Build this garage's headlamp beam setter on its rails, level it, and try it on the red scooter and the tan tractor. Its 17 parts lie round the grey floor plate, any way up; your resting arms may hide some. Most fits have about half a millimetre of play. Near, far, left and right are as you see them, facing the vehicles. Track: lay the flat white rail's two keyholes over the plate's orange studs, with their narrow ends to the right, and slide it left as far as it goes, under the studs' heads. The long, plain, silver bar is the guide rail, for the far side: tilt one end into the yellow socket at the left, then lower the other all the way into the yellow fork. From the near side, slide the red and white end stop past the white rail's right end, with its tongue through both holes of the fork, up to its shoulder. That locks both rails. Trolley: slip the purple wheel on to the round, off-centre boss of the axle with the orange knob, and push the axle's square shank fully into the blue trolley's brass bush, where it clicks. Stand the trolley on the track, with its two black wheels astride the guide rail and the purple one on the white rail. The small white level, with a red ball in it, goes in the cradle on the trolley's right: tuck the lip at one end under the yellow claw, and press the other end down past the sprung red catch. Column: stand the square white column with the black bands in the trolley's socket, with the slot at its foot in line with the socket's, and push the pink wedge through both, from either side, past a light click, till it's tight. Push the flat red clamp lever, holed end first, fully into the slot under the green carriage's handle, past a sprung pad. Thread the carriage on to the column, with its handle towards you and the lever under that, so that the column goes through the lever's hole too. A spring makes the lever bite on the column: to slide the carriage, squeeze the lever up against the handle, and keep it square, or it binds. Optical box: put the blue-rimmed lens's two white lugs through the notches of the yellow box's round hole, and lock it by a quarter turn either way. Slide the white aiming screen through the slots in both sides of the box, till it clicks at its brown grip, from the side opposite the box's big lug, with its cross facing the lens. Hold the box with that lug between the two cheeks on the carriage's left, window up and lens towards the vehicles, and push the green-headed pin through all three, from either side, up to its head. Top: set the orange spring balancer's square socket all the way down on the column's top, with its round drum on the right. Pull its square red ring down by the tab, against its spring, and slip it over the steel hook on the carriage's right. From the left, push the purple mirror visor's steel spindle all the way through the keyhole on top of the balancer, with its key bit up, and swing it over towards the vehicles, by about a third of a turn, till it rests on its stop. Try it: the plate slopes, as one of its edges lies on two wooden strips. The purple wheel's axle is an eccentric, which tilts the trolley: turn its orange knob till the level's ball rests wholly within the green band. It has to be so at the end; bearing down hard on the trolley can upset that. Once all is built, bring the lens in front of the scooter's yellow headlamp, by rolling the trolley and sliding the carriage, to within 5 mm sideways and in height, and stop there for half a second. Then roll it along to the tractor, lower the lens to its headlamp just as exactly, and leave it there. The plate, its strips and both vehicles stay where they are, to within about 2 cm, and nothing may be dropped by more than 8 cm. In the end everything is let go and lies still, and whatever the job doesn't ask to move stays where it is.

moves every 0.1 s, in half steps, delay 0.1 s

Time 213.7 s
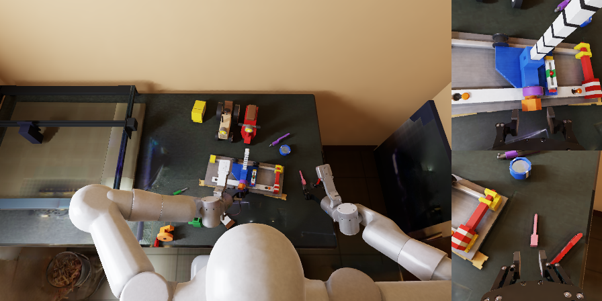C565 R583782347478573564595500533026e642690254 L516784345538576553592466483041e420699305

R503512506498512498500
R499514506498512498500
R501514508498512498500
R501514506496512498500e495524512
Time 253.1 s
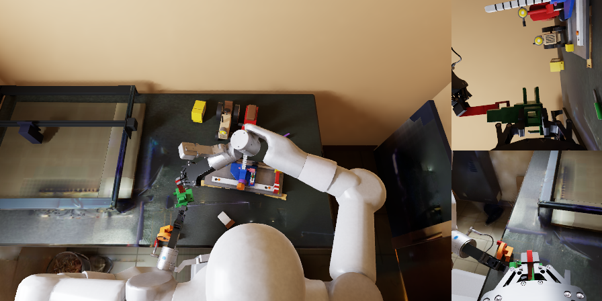C565 R462730332419551472472507596007e588697316 L464764321525494597492599508023e392712253

R499508494491504507495 Le498500484
R500506496 Le498500484
L496502498
hold
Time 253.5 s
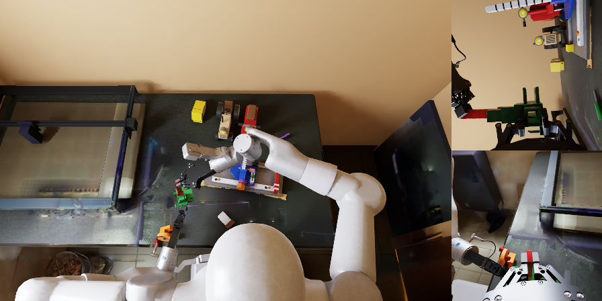C565 R462731332416546472474510596007e590701315 L464764321526494596492599508023e392712251

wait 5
R500498500
R502496502502500500495
R502500498
R503506494
R503508492
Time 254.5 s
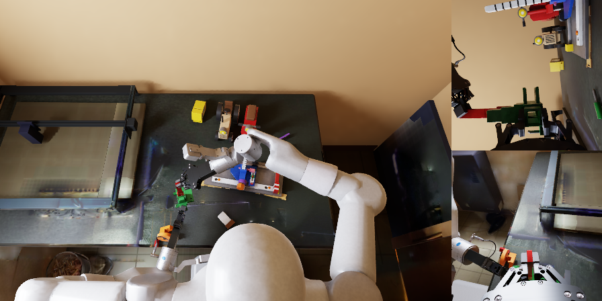C565 R462731331416546472474510596007e590701315 L464764321526494596492599508023e392712251

R503510492
R503512494
R501516494502500500495
R501518494
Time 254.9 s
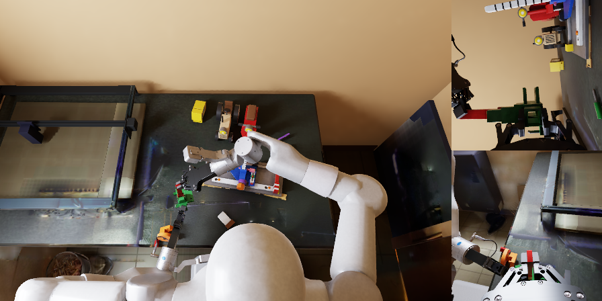C565 R462733330415546473474509596007e591702314 L464764321526494596492599508023e392712251

R503518494502500500495
R503516494504500500495
R503518494
R503518494504500498495
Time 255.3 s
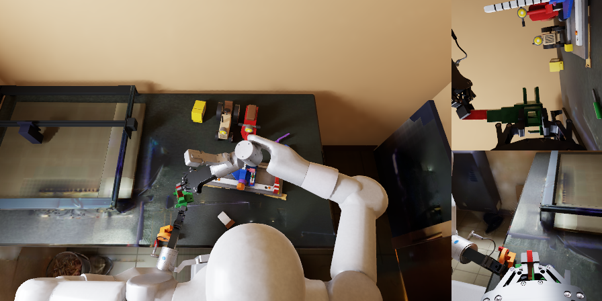C565 R462735329415545474474507596007e592703314 L464764321526495597492599508023e392712251

R503520494
R502516496
R502514498 L502496500
R500510500
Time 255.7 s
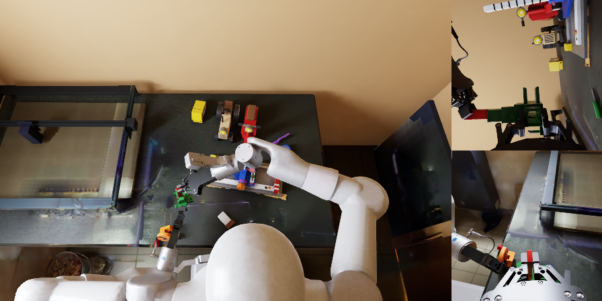C565 R462736328415546475474505596007e593703313 L464764321526495597492599508023e392712251

R500508500
R502506498
R502504500
R500504500
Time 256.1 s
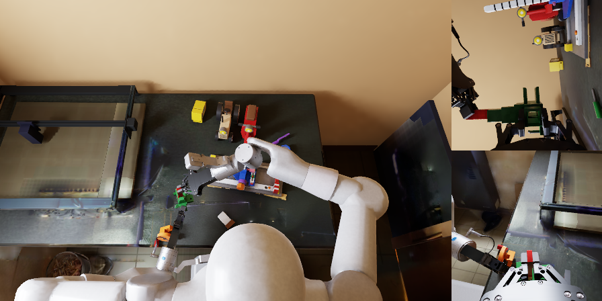C565 R462737328415546475474505596007e593704313 L464764321526494596492599508023e392712251

R500504500
R500504500
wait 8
R502506498504500502495
R502514498
R502518498502502502495
R500516498
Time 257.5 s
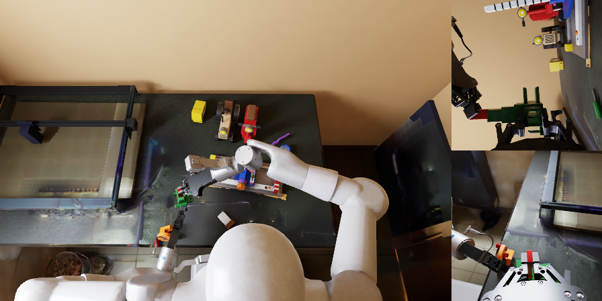C565 R462739328415546475474503596007e593704313 L464764321526494596492599508023e392712251

R500516500
R500518498502500500495
R500516498
R500514498
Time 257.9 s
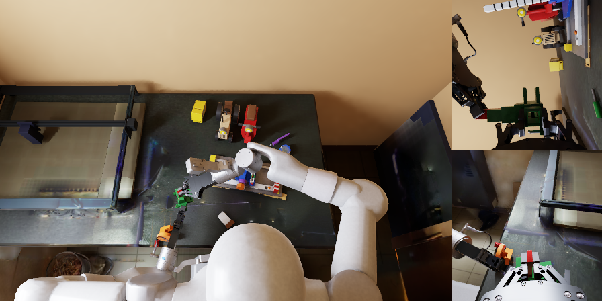C565 R462742328414546476474502597007e593706312 L464764321526495597492599508023e392712251

R500514498
R500514500502500500495
R500508500
hold
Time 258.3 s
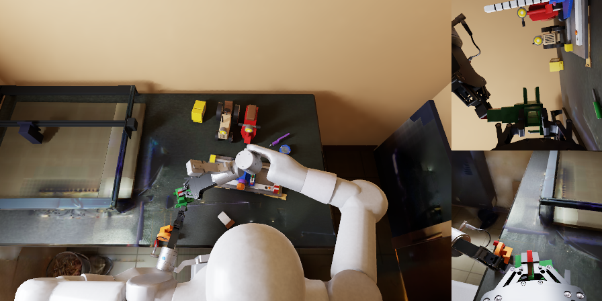C565 R462744327414546476474502597007e593707312 L464764321526495597492599508023e392712251

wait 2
R502502500500500500514
R502502500500500500508
R500500498500500500505
hold
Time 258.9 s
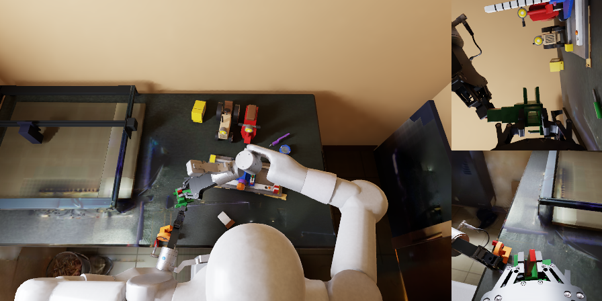C565 R462744328414546477475501597015e593707312 L464764321526494596492599508023e392711251

hold
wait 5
R526486506 L505502486496514504490
R553472515 L508502475491526505490
R548472519 L500502478491522507490
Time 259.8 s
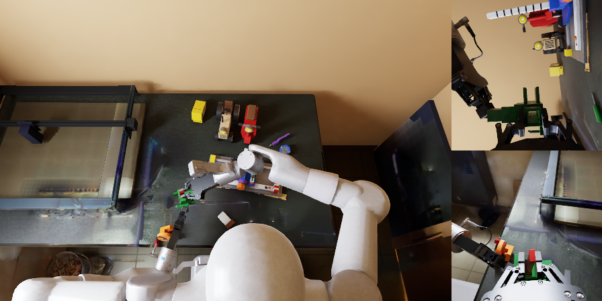C565 R465744327415546476474502596014e596706311 L466764319532496595492599507023e391709251

R550486521498514496540 L505502484493520507490
R561500516495522489540 L515500485493526507490
R561502516497522490530 L513500487493522507490
R563502514497518492510 L516502496495520510490
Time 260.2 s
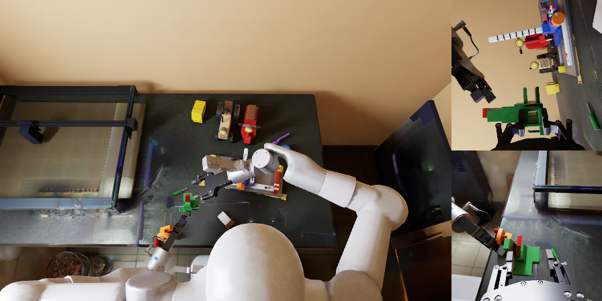C565 R477743330415550483484506599049e606704307 L468764316548503588488599503023e389700249

R569502515497518492500e554502461 L526502498495522510490
R575504519497522492500e556504457 L524500500495522512490
R573504515497520492500 L529500507497522512490
R573504513497518492500 L535500513497522512490
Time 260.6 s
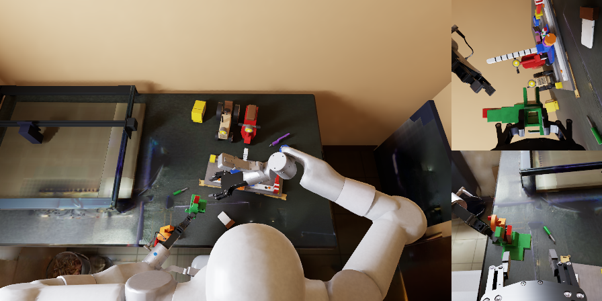C565 R490744333417556493497509600054e616703300 L473765315561511578481598501023e388695248

R573502517497518492500 L539498516499522512490
R573502517497518492500 L540498520501522514490
R575502517497518492500 L546498522500522516490
R575502517497516492500 L548496525501520514490
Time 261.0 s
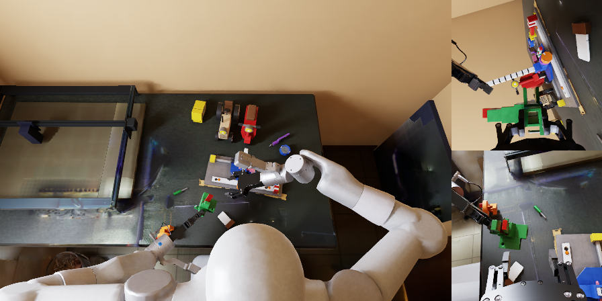C565 R505746335421561500510512599054e625700292 L482766317571519567471596503023e388694249

R575502517497516492500 L552496529503520514490
R573500517499516492500e530494455 L555498533504520516490
R573500517499516492500e528494454 L557498535506520517490
R573506513497516492500 L557498535508518517490
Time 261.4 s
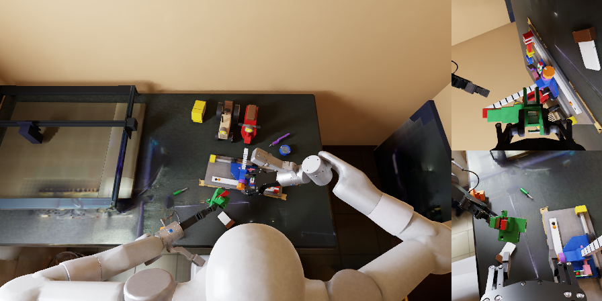C565 R520747337425566507522514597054e632698283 L492767323578528557461592509023e389698253

R575508515495516489500 L557500539508516519490e515542534
R573504515497516490500 L559498540508516519490e517544538
R573502519497518490500 L557500539508516517490
R575504519497518490500 L557502537510516519490
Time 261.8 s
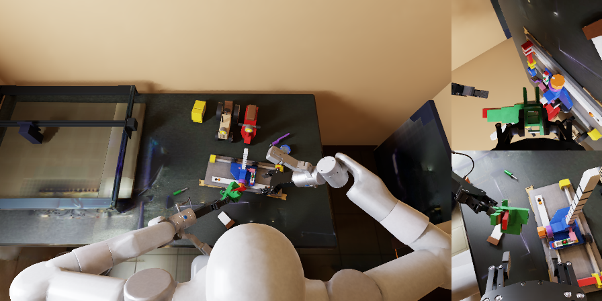C565 R534750339432572512533516593054e636695275 L504767330580536548451585519023e392705261

R573504519499516490500 L554500543512514519490
R573508519497518490500 L555498539512512519490
R574510521495520487500 L552500541512512519490
R574510521495520487500 L553498537512512517490
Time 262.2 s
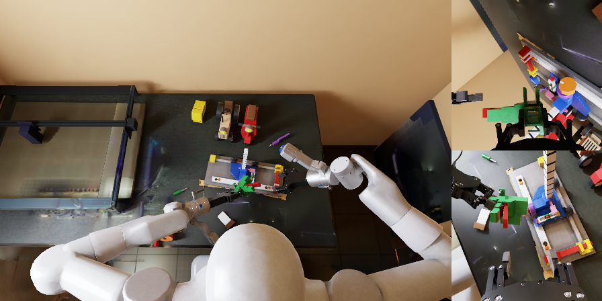C565 R549752342440578517545516588054e639693269 L515768337579544543441575530023e398712272

R570516521495522485500 L554500541516512522490
R570524523494524481500 L558500544520514524490
R547516516495518485500 L545498532514510517490
R525522516493520485500 L543502530516508520490e542518542
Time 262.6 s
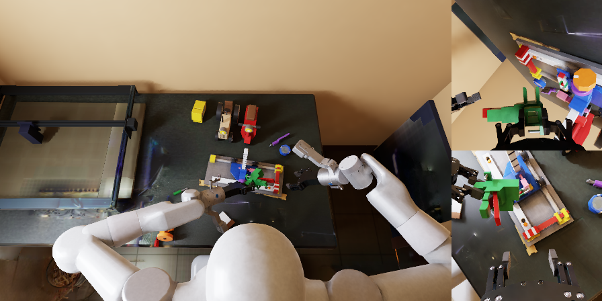C565 R563757345452585521560514579054e640692266 L525768345575550542435562544023e406716285

R514534517492524481500 L549506535522512526490e554518549
R503522512495512489500 L559498536524512524490
R495504506 L553498537526510527490
R499496506 L546504528528510527490
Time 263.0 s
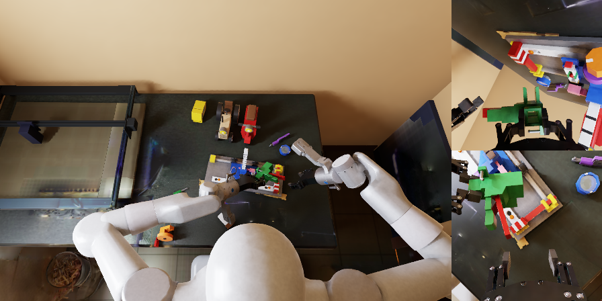C565 R566762346463590522569512571054e639693269 L535768352569557545429542557023e416718294

R499496506 L540502524526510525490
R499496506 L523504512515506515490
R499496506 L521500512517506516490
R499496506 L519504514522506520490
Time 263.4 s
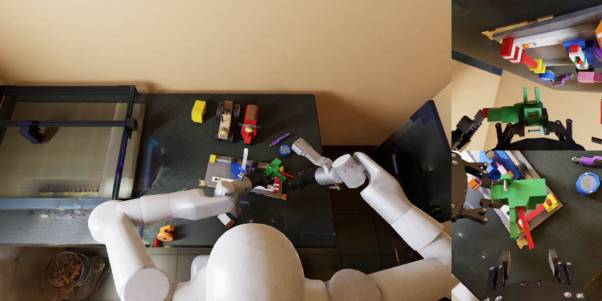C565 R566762347463590522569512571054e639693269 L542768356563559550428522566023e425718301

R499496506 L519500508519504516490
R500498504e500486504 L514502501507502507490
Re500484504 L512502497
R502494504 L510502497
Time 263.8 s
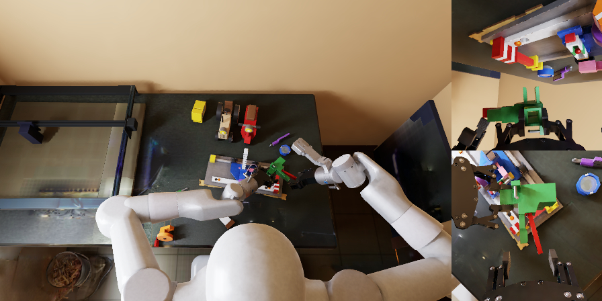C565 R565762347462590522569512571054e639692270 L545768357560559554429510569023e430717304

R502494504 L511502495
L509502495
L509504495
L506504497
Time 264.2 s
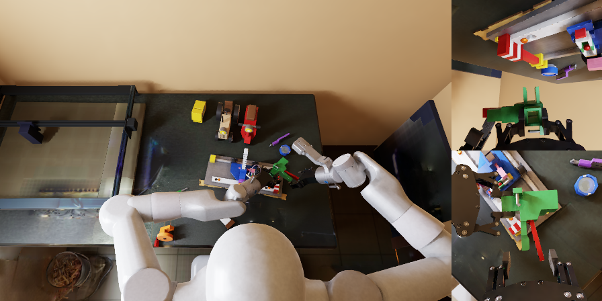C565 R566761347463590522569511571054e639691270 L548767356560559554429509569023e432718305

L502504498
L500506498
L498506500
L498506500
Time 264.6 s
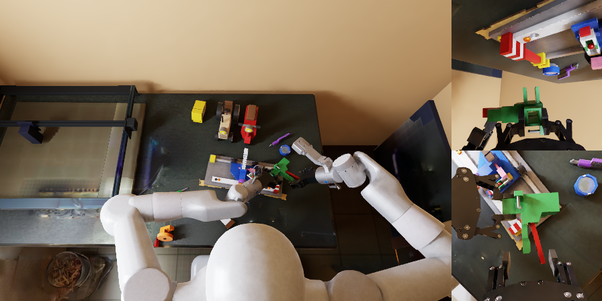C565 R566761347463590522570511571054e639691270 L549767355560559554429509569023e432718305

L498506500
L498506500
L498506500
L498506500
L498506500
L498506500
L498504500
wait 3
R493510505
R489520509
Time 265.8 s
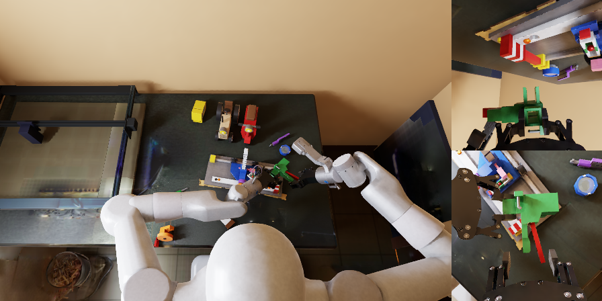C565 R566761348463590523570511571054e639691270 L549768355560559554429509569023e433718305

R489520505498498498500
R492518501
R494518501
R494518501
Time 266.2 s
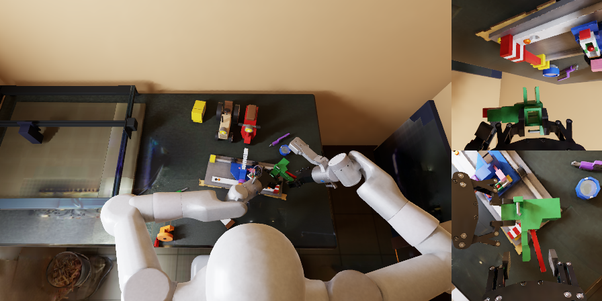C565 R564764349463590522569511571054e638692273 L549768355560559554429509569023e433718305

R494518501
R494516501e497492510
R494516501e497490510
R497506506
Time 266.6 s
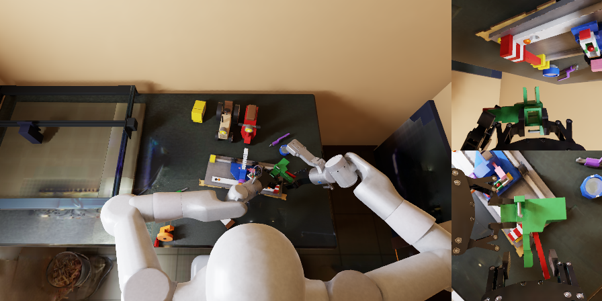C565 R563768349463591521569511571054e637693274 L549768355560559554429509569023e433718305

R497502506
R498502502500500500460
R498502502500500500460
R500502500500500500460
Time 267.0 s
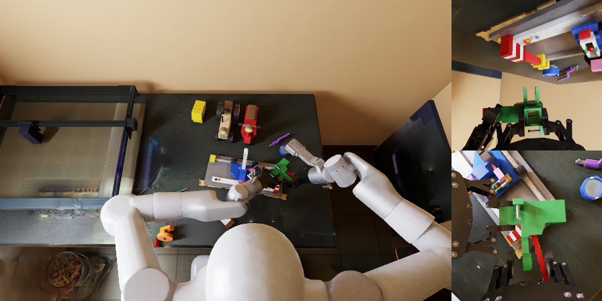C565 R563769350464590522569511571034e637692275 L549768355560559554429509569023e433718305

R498500500500500500477
R500500500500500500483
R500500500500500500483
R500500500500500500483
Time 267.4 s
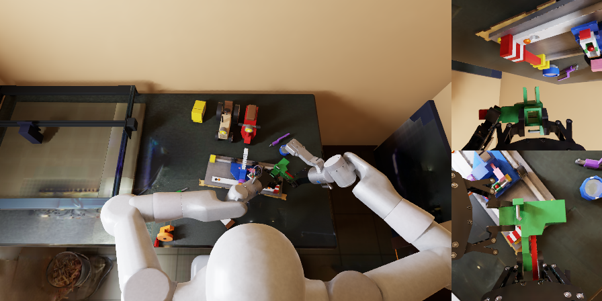C565 R562769349463590522569511571018e637692275 L549768355560559554428509569023e433718305

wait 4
L500500500502500502514
L500500500502500502510
L500500500500500502508
hold
hold
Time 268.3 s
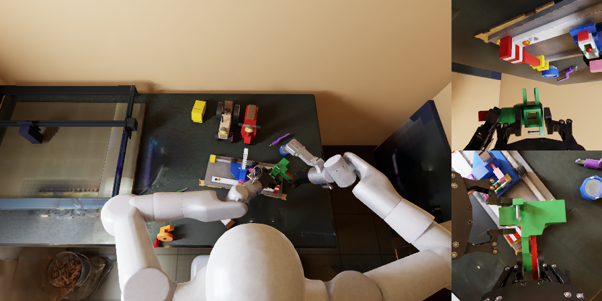C565 R562769349463590522569511571018e637692275 L548768355559560554428508569032e433718305

hold
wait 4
L480478482
L457458462
L468468473
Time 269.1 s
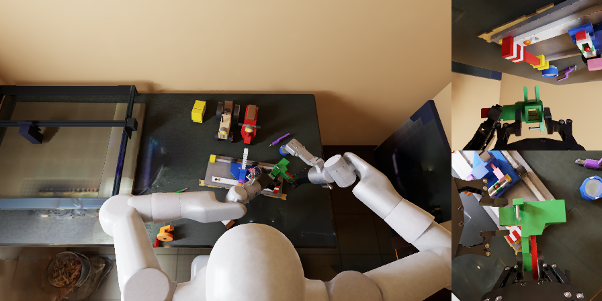C565 R562769349463590522569511571018e637692275 L546766353559560554428508569032e431717305

L491488491
hold
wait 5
R490488501501504510490 L473492489508504505500
R482474502502508520490 L446486481515510511500
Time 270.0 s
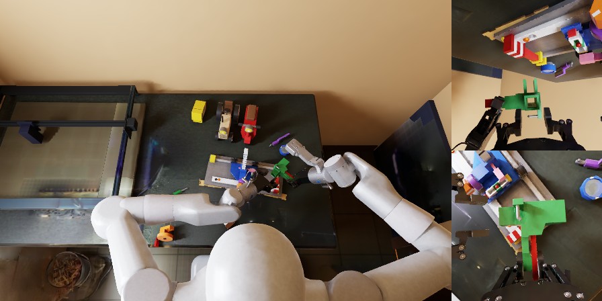C565 R562768350462590522570512571018e637692274 L543762350559559554429507570032e426715303

R480468502502510522490 L430488477517512516500
R480468500502510522490 L429502487515512515500
R478466500502510522490 L428514495513512513500
R478466500502512522490 L424522501511510515500
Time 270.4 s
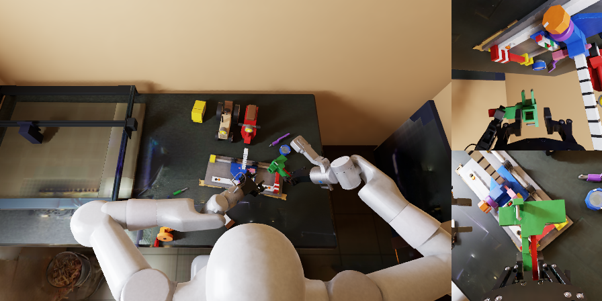C565 R557762350450583526571522566019e639692270 L530761347559558556435492576032e415710298

R488480501503508514490 L452516499505506511500
R486478501501506512490 L455518504503506510500
R476468502500508518490 L443524505507510513500
R472460503502510522490 L425530511508510517500
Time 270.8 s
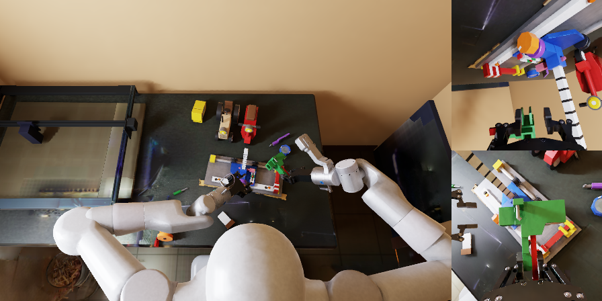C565 R554756350442576530572530562019e640691267 L519764348558560555441483579032e408705293

R486478501501508514490 L453520506503506510500
R482476500499508514490 L453520508503506510500
R472464499498510520490 L441526508505512515500
R470458501500512522490 L429530511504510518500
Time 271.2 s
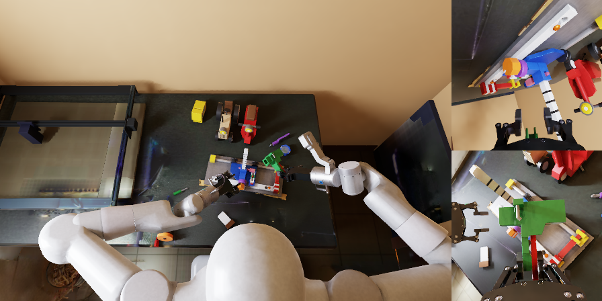C565 R549750351435568534572540557019e640691265 L509768349556563554449475582032e402701288

R466454501498514526490 L437524510504510520500
R458446502497516530490 L439522506504512520500
R472466499498510518490 L459514506503508512500e488492483
R472466499498510518490 L482506504
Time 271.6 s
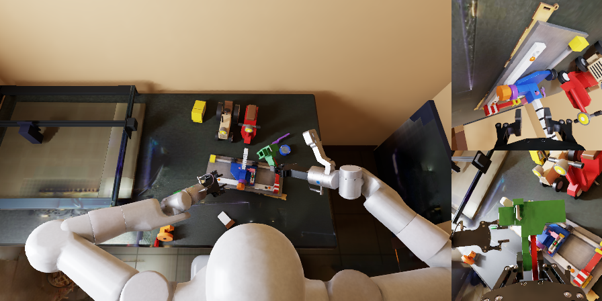C565 R542740351427556540568553550019e641690263 L497772350552568551460466585032e399697283

R462452502495516528490 L496504500
R452444499493516533490 L496504498
R454450500491516531490 L498504498
R454454500491516531490 L498504500
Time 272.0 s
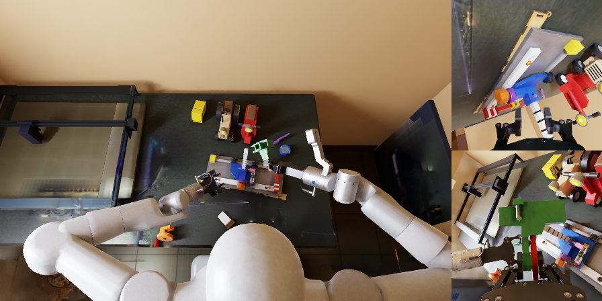C565 R534731352423543547562568540019e641691263 L496772350552568551461466585032e398697282

R452456497491516533490 L498504500
R454464498489514533490 L498504498
R456468498487514531490 L498504498
R458474496487512531490
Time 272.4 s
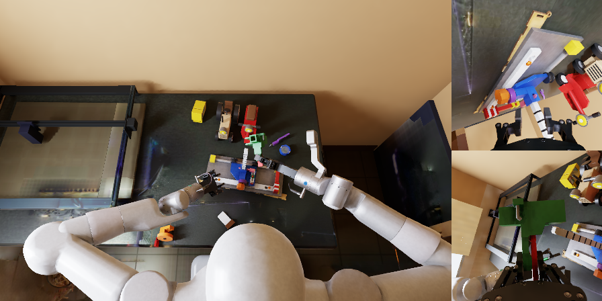C565 R526722353421528554548583527019e640693266 L496773350552569551461466585032e398697282

R460480496487512533490e490536517 L498504500
R466492497483512533490e489544515 L498504500
R469504493481510534490
R472514493481508532490
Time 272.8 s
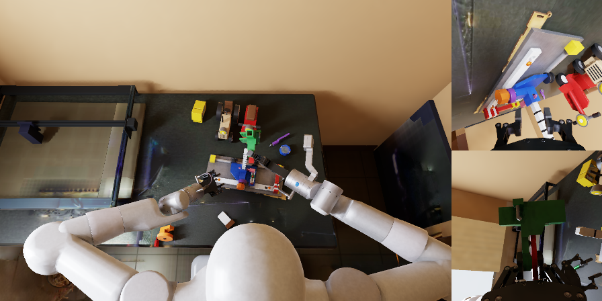C565 R519718353421515560529594515019e638699269 L496773350552569551461466585032e398697282

R478518496481506530490 Le503492506
R486518497486504521490 Le503490506
R494524495489504515490
R496520498493502511490
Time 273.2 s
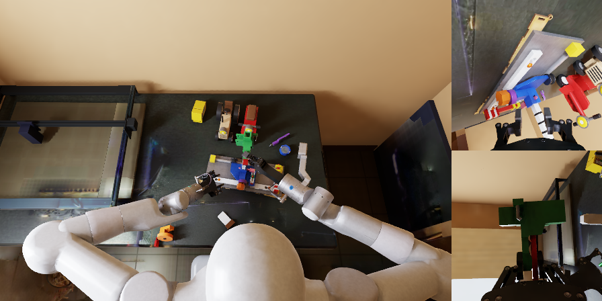C565 R516720353422507562512599505019e636708269 L496773350551569551461466585032e398696283

R496518500493502511490
R498516500493502511490
R496514498493502511490
R496516498493502511490
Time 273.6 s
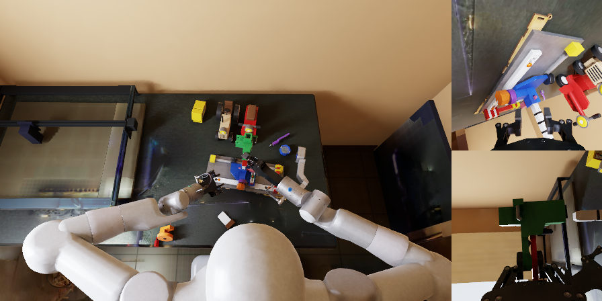C565 R516722353422503563505600501019e635713267 L496773350551569551461466585032e398695283

R496510498495500508490
R498506500e495516493
hold
hold
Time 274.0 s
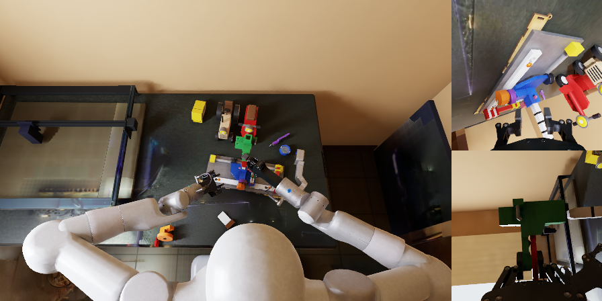C565 R515724353423502563501600498019e634716266 L496773350551569551461466585032e398695283

hold
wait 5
R500508500
R500516500e492526483
R500518498e488534479
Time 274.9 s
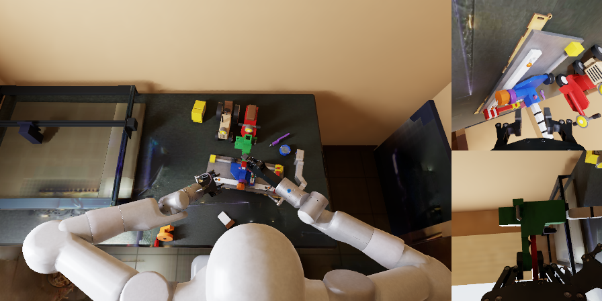C565 R515724353422501563501600499019e633717265 L496773350552569551461466585032e398695283

R500520498
R500518498
R500514500
R500516498e490524483
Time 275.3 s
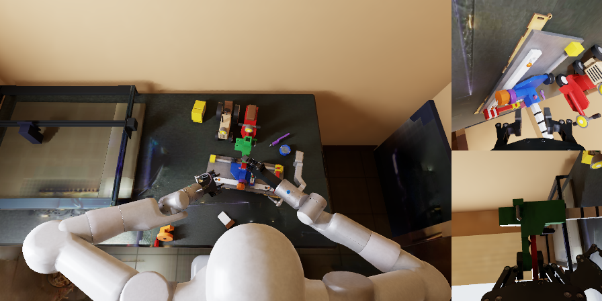C565 R515727353423501563501600499019e631722263 L496773350552569551461466585032e398695283

R498516498e486530481
R500510498
R500504498
hold
